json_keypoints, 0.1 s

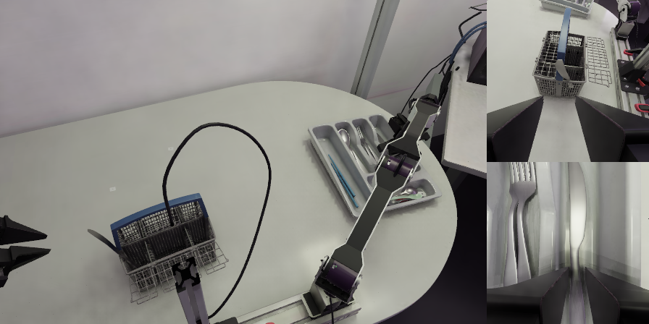R 353 -740 21, 24 -9 -97, -8 -99 7, 19. L 234 251 248, 14 -71 -69, -98 -20 1, 39. Camera -213 -5 867, 62 -23 -75, -34 -94 0
{"right": {"points": [323.9, -729.3, 136.9, 354.4, -720.9, 19.5, 351.2, -759.7, 22.4]}, "left": {"points": [216.6, 336.9, 330.1, 205.1, 245.5, 247.8, 262.9, 257.5, 247.4]}}

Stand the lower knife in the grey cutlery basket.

{"right": {"points": [323.7, -729.5, 133.2, 354.3, -720.7, 15.9, 351.2, -759.8, 18.7]}, "left": {"points": [216.7, 336.8, 329.9, 204.5, 245.3, 247.5, 263.7, 257.6, 247.2]}}
